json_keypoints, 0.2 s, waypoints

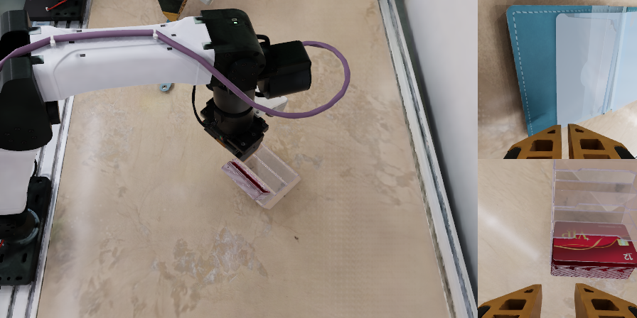R 386 -206 131, 0 -2 -100, 71 -71 1, 20. L 256 186 39, -10 -41 -91, -22 -88 42, 0. Camera 382 -537 753, 2 44 -90, 100 -3 1
{"right": {"points": [386.8, -203.6, 250.6, 372.0, -191.3, 130.4, 400.6, -219.9, 130.8]}, "left": {"points": [267.9, 234.5, 148.3, 253.4, 176.8, 43.6, 257.9, 194.4, 35.2]}}

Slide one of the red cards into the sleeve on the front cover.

{"right": {"points": [389.7, -200.7, 239.8, 374.2, -188.7, 119.7, 402.8, -216.3, 119.8]}, "left": {"points": [267.1, 234.3, 148.0, 252.3, 176.6, 43.4, 256.8, 194.2, 35.0]}}
